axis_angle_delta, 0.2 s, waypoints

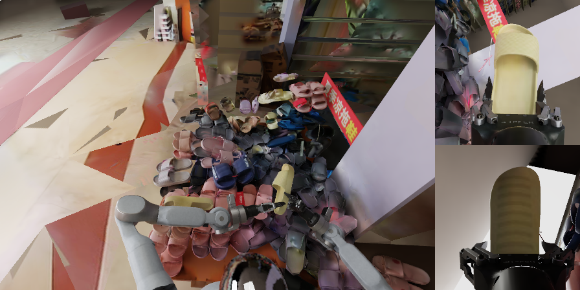R 450 -203 432, 48 81 35, 44 12 -89, 102. L 410 -207 410, 32 -95 -4, -38 -17 91, 76. Camera -59 70 1263, 69 2 -72, 5 -100 1

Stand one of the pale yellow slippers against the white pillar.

right position: -0.4 -1.0 -0.3; rotation: 0.87 -0.47 -0.13 0.3
left rotation: -0.72 -0.65 0.25 0.1; gripper: 3.7
